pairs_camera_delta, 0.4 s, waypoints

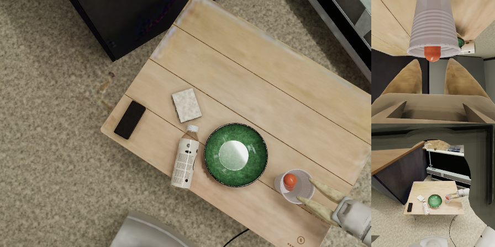R 334 183 842, -68 -42 60, -60 79 -12, 52. Camera 1012, 0 -14 -99

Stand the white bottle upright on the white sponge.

position x=-19 y=-46 z=-3 rotation rx=-15.7 ry=+2.9 rz=+4.6 grip=+1
